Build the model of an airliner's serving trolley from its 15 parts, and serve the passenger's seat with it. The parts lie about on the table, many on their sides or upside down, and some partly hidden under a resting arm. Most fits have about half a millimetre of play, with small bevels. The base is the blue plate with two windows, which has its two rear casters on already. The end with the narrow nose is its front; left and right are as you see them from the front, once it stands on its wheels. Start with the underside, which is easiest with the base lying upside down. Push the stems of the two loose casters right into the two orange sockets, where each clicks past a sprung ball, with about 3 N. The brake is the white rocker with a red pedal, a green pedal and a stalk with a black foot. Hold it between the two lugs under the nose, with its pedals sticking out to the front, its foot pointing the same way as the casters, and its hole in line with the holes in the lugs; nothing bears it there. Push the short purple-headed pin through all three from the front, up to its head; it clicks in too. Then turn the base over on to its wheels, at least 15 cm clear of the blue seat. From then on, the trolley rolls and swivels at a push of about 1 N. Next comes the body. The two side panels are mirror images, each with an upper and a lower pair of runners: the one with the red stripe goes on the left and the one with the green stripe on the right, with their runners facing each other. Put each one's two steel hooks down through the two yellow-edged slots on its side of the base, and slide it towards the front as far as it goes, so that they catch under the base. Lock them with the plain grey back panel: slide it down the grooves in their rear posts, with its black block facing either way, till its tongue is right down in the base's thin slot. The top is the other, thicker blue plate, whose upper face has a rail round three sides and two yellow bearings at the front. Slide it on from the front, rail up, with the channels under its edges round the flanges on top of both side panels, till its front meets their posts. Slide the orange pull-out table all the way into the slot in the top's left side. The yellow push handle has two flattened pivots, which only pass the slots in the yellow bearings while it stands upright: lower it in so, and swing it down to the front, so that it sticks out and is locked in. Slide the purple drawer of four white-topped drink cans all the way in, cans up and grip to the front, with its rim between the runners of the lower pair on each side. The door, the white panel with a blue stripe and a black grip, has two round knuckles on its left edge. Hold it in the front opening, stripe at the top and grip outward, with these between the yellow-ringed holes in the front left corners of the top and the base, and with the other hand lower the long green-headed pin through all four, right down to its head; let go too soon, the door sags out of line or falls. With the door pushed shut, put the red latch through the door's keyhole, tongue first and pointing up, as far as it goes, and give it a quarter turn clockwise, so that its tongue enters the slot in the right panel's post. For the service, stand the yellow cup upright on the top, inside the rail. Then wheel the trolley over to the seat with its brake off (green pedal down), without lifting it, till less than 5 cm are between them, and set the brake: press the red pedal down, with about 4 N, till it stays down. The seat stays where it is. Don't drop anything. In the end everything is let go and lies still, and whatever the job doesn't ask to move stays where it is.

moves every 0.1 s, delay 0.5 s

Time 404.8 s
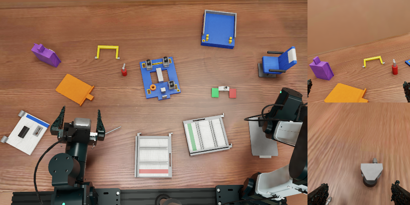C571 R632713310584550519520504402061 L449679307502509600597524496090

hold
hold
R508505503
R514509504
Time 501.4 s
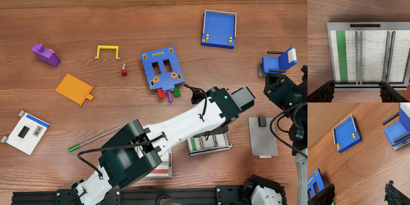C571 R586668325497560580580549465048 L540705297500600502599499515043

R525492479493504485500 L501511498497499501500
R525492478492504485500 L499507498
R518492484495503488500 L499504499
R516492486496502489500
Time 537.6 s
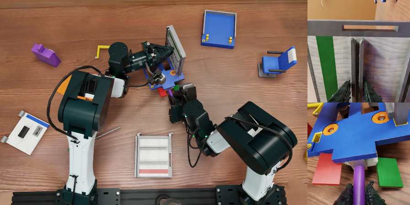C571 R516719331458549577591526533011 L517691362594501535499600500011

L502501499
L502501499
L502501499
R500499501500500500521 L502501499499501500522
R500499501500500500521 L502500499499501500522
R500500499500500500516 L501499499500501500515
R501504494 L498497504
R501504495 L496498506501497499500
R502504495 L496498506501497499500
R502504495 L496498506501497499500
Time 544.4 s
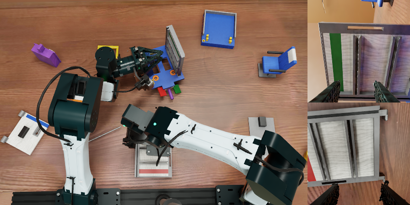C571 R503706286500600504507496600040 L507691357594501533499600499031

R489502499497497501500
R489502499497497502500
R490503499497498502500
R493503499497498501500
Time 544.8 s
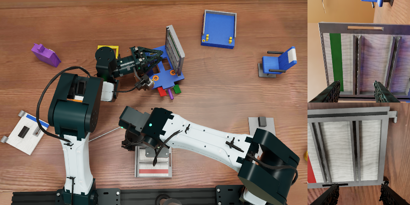C571 R503709285502600502503498600040 L507691357594501533499600499031

R494502500
R496500500
hold
hold
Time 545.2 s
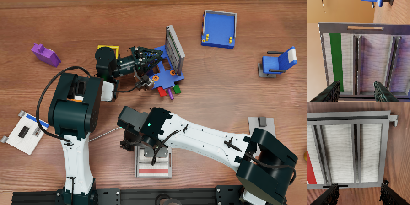C571 R502709285501600501502499600040 L507691357594501533499600499031

hold
hold
R500510500
R500518500
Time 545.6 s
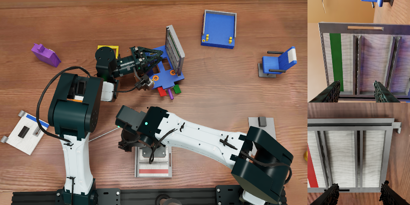C571 R500709284501600499500501600040 L507691357594501533499600499031

R502524498
R509523495498500497500
R512522493498500496500
R510520494498500497500
R510519494498500497500
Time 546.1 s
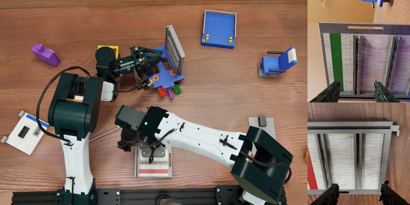C571 R498710285498600500500500600040 L507691357594501533499600499031

R511518494498500496500
R511517493498500496500
R511517494498500496500
R511517494498500496500
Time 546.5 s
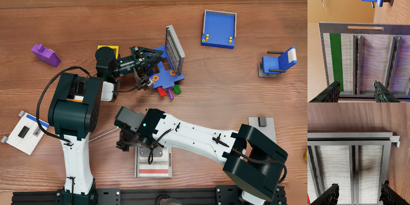C571 R497714286497600501500499600040 L507691357594501533499600499031

R511515494498500497500
R511512494499500497495
R511510494499500497495
R511509494499500497500
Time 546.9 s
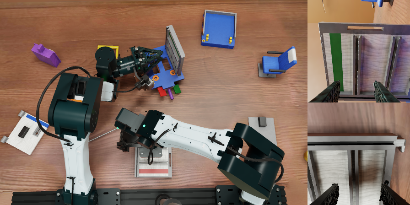C571 R497717286497600500500500600040 L507691357594501533499600499031

R511508494499500497500
R511508494498500497500
R508505496
R504502498500500499492
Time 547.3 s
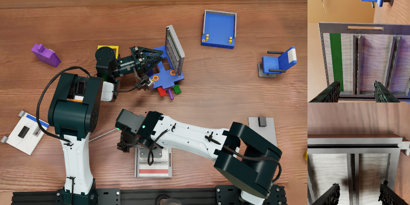C571 R497720286497600500500500600037 L507691357594501533499600499031

R502501499500500499492
hold
hold
hold
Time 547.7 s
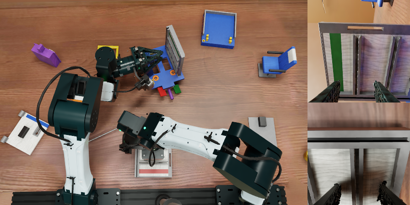C571 R499721285499600499500501600035 L507691357594501533499600499031

hold
R501500500500500500493
R501500500500500500493
hold
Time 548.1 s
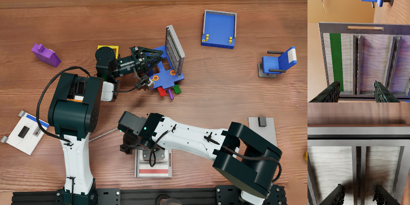C571 R499722284500600499500501600028 L507691357594501533499600499031

hold
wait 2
R501501500500500500478
R501500500500500500478
R501501500500500499490
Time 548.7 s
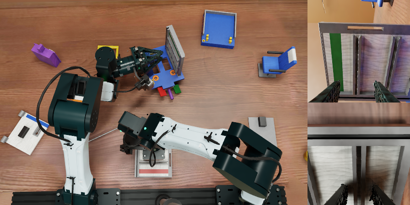C571 R499722284500600499500501600022 L507691357594501533499600499031

R501501500500500499490
R500501500500500500490
hold
hold
hold
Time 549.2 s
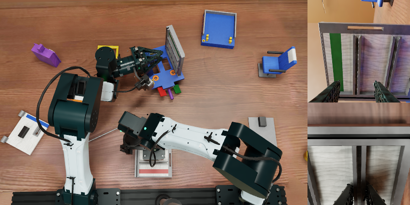C571 R500722284500600499500501600010 L507691357594501533499600499031

hold
R501485501500501500490 L493495500494496499500
R501470501 L485491500487491497500
R499471503 L487490501490492497500
R489463511499506508490 L485488503487490496500
R483454518498512514490 L483491502482489496500
R481450521495516518490 L479488501480487495500
R482452524493520520490 L477483503481485494500
R483456522490521521490 L477484503480484493500
R484457519489521521490 L477487503479484492500
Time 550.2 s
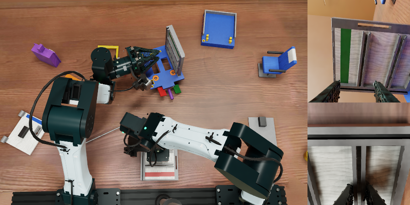C571 R504720282507600495500505600011 L504688356592503538501600491031

R484455518489520521490 L476487503480484492500
R483452518489520522490 L476488503480484492500
R483451519489520522490 L476487502480483492500
R484451520489520522490 L476487502481483491500
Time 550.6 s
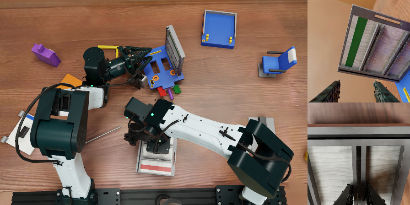C571 R503712286497599488514512598011 L498684355587509548506596471031

R484450520489520523490 L476486503482483491500
R485449520489519523490 L475488503482482491500
R486447520489519523490 L475488503482482491500
R486446521489519524490 L475486503483482490500
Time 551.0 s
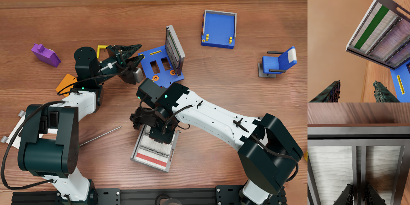C571 R503707291481596477531528591011 L490680355579515559518587454031

R487445521489518524490 L475484504484481490500
R488443521490518524490 L475481505485481490500
R488442522490517525490 L475477507487480490500
R488441523490517526490 L474471510489480490500
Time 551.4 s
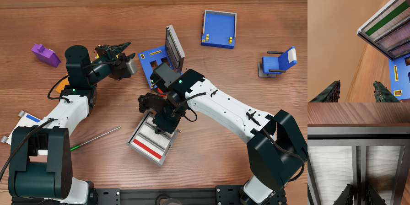C571 R503700296463588470544545578011 L483675354569523568533574442031

R490441523490516526490 L474470510489480490500
R491442522490515526490 L473470509490479490500
R493444521490514527490 L483474494492488489500
R494448519489513527490 L493477479493497487500
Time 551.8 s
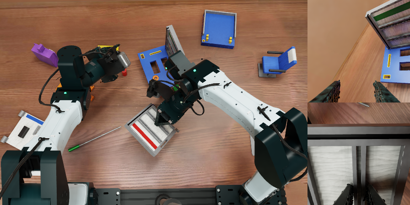C571 R503693300445577467550562561011 L476674351558534574550557435031

R497457510490509520490 L500482483497502490500
R499463506488507519490 L510489478499510490500
R500465509488507520490 L517500470497515489500
R502467509490506518490 L517504470497515490500
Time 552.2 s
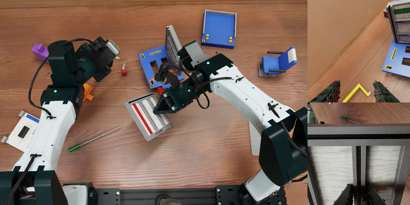C571 R501685308427561471546576545011 L468669350547542578566542438031

R503467510487504519490 L520502467498518490504
R502468512487503520490 L521502463499520489505
R503471510487502518490 L519502467499518490500
R504479503487500512490 L520501464500519490500
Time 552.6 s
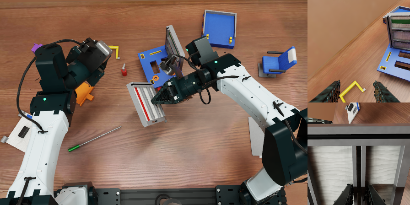C571 R500680313415545475537587533011 L466663344550540577570534437031

R503484499489499508490 L521501461500520489500
R502486501494499506490 L518501466500518490500
R503487502496499505490 L519500464501519489500
R503488502498499505490 L519500461501520488500
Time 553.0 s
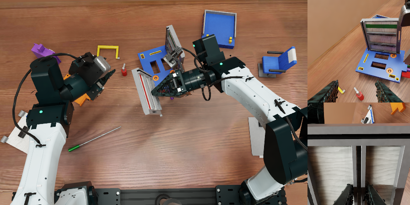C571 R500675318407530478524594525011 L470664333564537568563525427036

R503488503499499505490 L517500465500517489500
R502489503500499504490 L516498465501517488505
R501491503 L515498466501517488505
R500493503 L515499467501516489500
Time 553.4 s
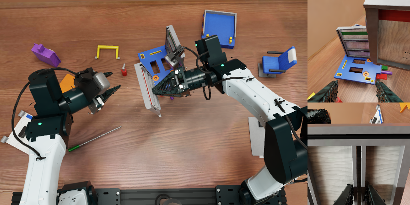C571 R500674318406523477520597517011 L475665322576530557553519418036

R499493504 L511498475501513491500
R499494503 L513498482501511492500
R499497502 L514499487500509493500
L515501488497508494500
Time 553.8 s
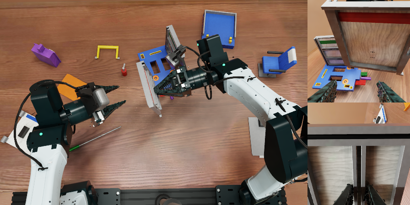C571 R501673318405520475517598514011 L479665311587522545543515411039

L514502489494507494500
L513502491494506495500
L512502492494505495500
L511502492494505495500
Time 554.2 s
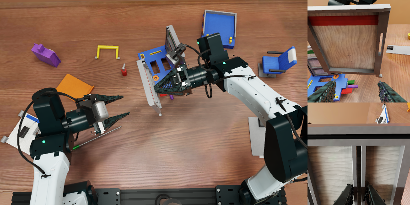C571 R500671319405519475515598514011 L482665305592514537535517408040

L511503493493505496500
L509504495493504497500
L506503497495503498500
L504503499496502498500
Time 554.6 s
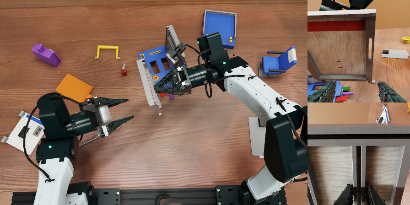C571 R500671319405519475515598515011 L486665302594510533531517407040

L503502499497502499500
L503503499496502499500
L503503499497502499500
L502502500498502499500
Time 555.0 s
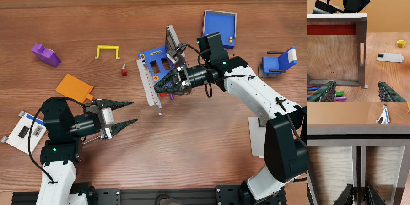C571 R500671319405519475515598516011 L488665300595508530529514405040

L501502500
L501502499
hold
hold
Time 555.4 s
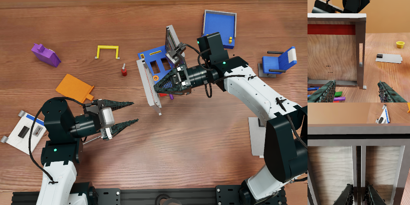C571 R500671319405519475515598516011 L488665300595508530528513405040

hold
hold
L510500503
L518500505
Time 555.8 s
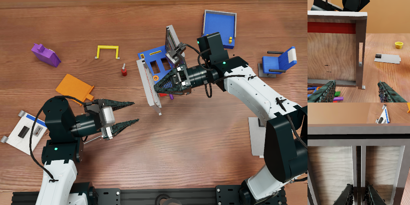C571 R500671319405519475515598516011 L489665300595508529528511405040

L519503508497499501500
L512504510495496501500
L509502511498495501500
L508499511500495501500
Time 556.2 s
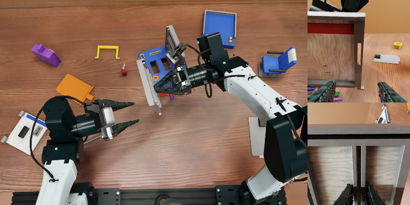C571 R500671319405519475515598516011 L490665300596507527526512404040

L508500511499495501500
L506500510499495501500
L506499510500495501500
L506498510501496500500
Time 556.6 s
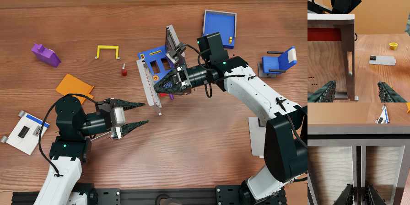C571 R500671319405519475515598516011 L496666300597507523522512403040

L506498511501496500500
L504498510500496500500
L502498508500496501495
L500497507501496500495
